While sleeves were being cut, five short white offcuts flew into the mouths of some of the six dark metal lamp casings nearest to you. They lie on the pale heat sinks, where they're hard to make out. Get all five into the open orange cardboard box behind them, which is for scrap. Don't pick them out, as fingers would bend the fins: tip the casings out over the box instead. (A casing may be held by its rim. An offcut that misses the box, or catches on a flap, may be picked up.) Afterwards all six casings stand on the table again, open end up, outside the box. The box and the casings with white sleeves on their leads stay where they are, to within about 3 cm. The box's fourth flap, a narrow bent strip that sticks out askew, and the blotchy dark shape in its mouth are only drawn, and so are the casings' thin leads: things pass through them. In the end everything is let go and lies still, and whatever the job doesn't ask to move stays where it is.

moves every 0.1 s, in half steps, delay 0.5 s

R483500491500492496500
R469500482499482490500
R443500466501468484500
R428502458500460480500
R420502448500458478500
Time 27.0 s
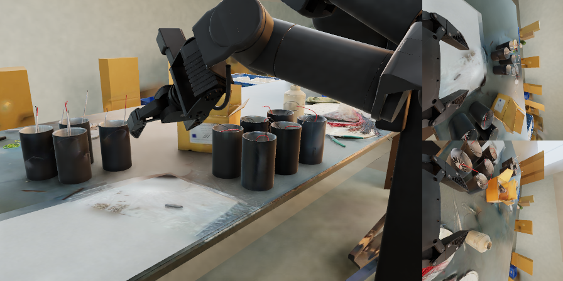C518 R605551564423556530537501593108e678518463 L473556424459562567586501551108e573515344

R422502448502458478500
R423504444502456478500e513460611
R427504442504456478500e501458620
R431504439504456480500
R433506437504456480500
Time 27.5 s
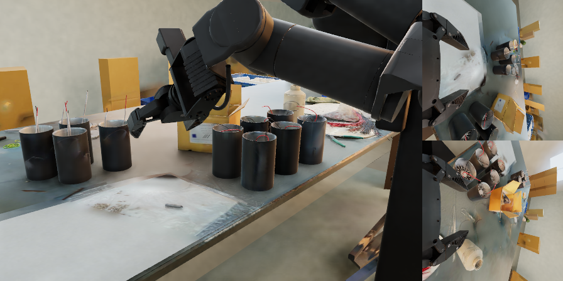C518 R593552557426566513515498599108e682514475 L473556424459562567586501551108e573515344

R437506437504456480500
R440502432506454479500
R448502432508454479500
R454500429511456481500
R466498428513456481500
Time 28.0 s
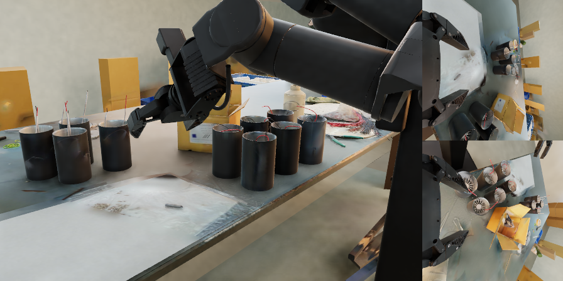C518 R573553542442581487473496596108e681502507 L473556424459562567586501551108e573515344

R475496432515456481500e345236591
R491498441516462479500e351302550
R499502434515464483500e375390524
R506502443507474489500
R505500459506482494500
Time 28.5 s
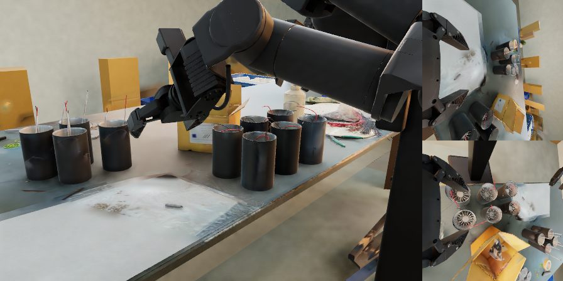C518 R561554524462588473441499580108e666483535 L473556424459562567586501551108e573515344

R502500480504490498500
R501500492
hold
hold
R490508501498510502500
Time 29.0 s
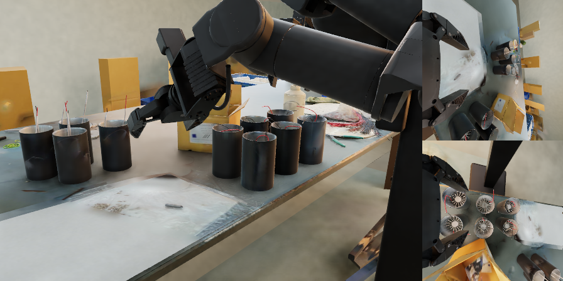C518 R558553510480595475421500561108e639446546 L473556424459562567586501551108e573515344

R480516502496520504500
R465526509493532509500
R455534510493540511500
R452536508491544511500
R454534506491544511500
R456534507493544511500
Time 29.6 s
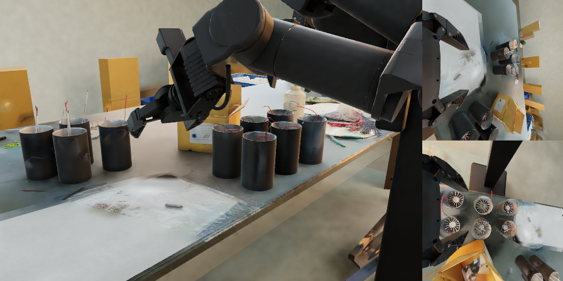C518 R557554508479595475422499562108e636445547 L473556424459562567586501551108e573515344

R458532505493544509500
R458530503493544509500
R458528503493544509500
R466524503494538506500
R474520502496532504500
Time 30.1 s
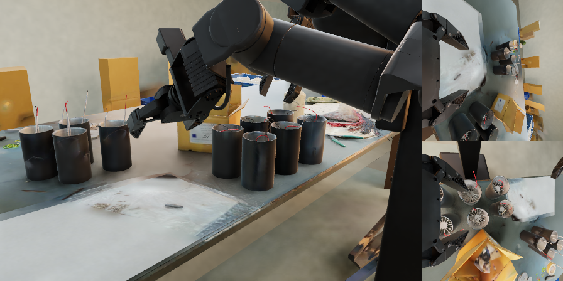C518 R545561510460590481451496587108e631452550 L473556424459562567586501551108e573515344

R480514500496524502500
R486512499496516502500
R492506501498508502500
hold
hold
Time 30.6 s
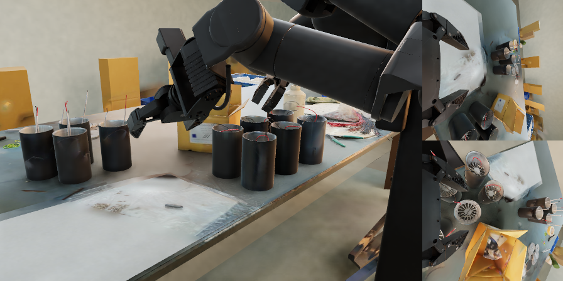C518 R534567512448586495488498599108e624460553 L473556424459562567586501551108e573515344

hold
R500514500
R502528498
R506544496
R506550498
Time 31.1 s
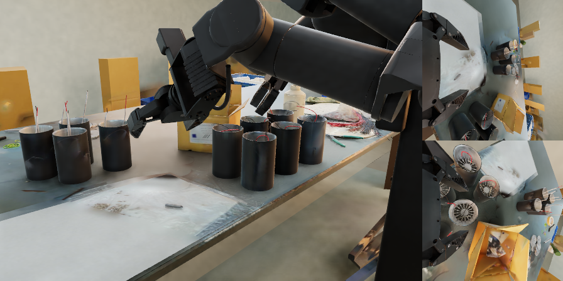C518 R532569512447585499497500600108e621464554 L473556424459562567586501551108e573515344

R506548500
R504542500
R504532500
R504526498
R502514500
R502506500
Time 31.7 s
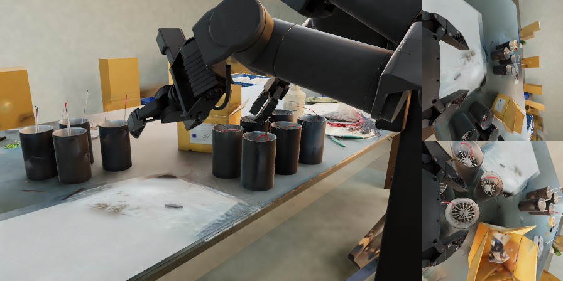C518 R532576512446584499498500600108e618468554 L473556424459562567586501551108e573515344

hold
hold
R500500500500500500460
R500500500500500500460
R500500500500500500460
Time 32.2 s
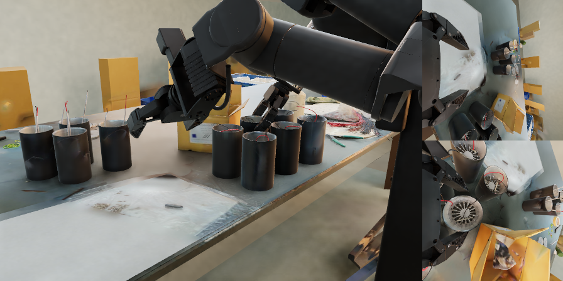C518 R532582512447585499498500600108e615472554 L473556424459562567586501551108e573515344

R500500500500500500460
R502500500500500500460
R502500500500500500460
R500500500500500500460
R500486500
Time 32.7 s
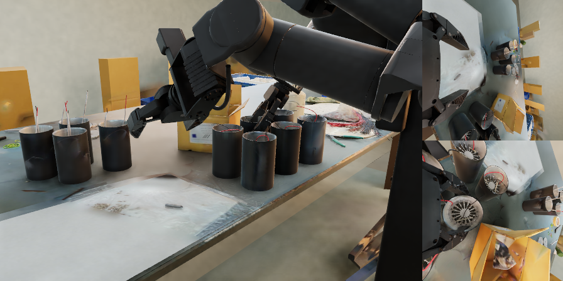C518 R532582512447585499498500600087e615472554 L473556424459562567586501551108e573515344

R502472500
R496446500502498502490
R490428501504498506490
R489404507513490513490
R495392510522484518490
R498388528528484522490
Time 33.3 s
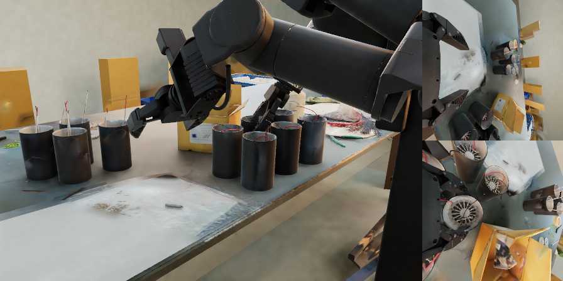C518 R533581512448585499498500600087e617470554 L473556424459562567586501551108e573515344

R505394538530484522490
R495406559532484524490
R482416572534482525490e602520474
R471436591536484527490e590538473
R465448593534484529490
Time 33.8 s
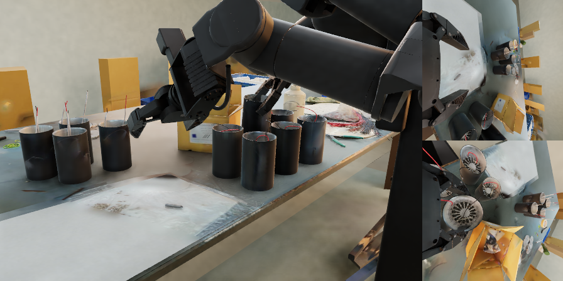C518 R534563513442581503490489599087e627463553 L473556424459562567586501551108e573515344

R473460592536484525490
R479462592536486525490
R482458582536486527490
R488460575536488525490
R489464561538488525490
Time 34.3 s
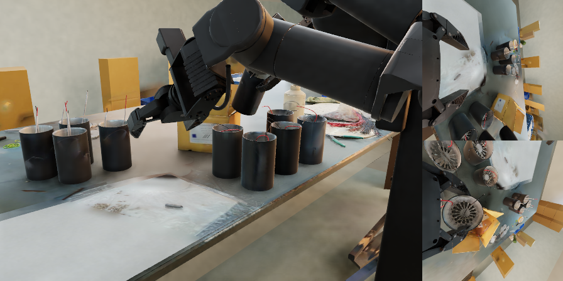C518 R531544530425565514478457588087e650465547 L473556424459562567586501551108e573515344

R488466553538488525490
R477472540538490523490
R464474533542492523490
R441476517544490519490
R427480510543490517490
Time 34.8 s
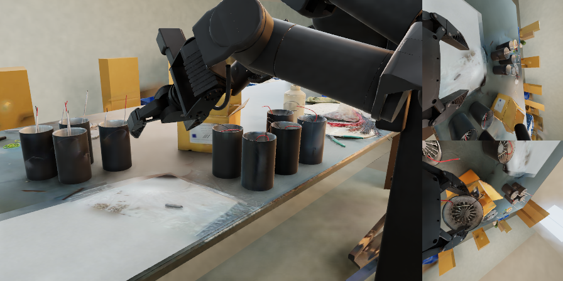C518 R526535550411541519480426564087e662475541 L473556424459562567586501551108e573515344

R414478503546492518490
R407480497546494520490
R417482489544492521490
R427480486544492521490
R447480488542494523490
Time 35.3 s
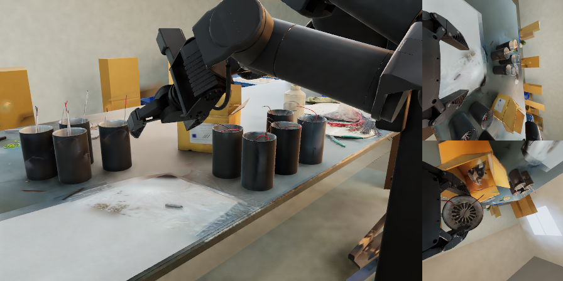C518 R518529560404515523493405531087e648469548 L473556424459562567586501551108e573515344

R463478485542492525490e442542499
R475484484542492525490e454546496
R481486487540494527490
R485490485540492527490
R489492483540492527490
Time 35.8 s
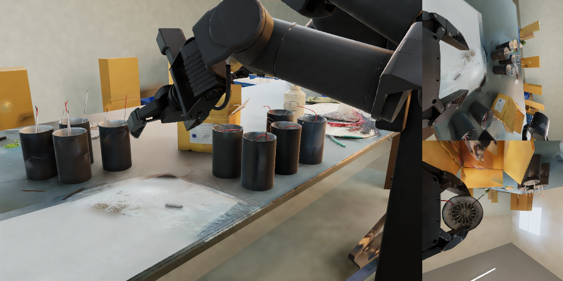C518 R498525559402487517511401487087e618471554 L473556424459562567586501551108e573515344

R495496484540492529490
R499500482540492529490
R499502484532494522490e489562483
R499502486521494516490e501554486
R504496502509500511490
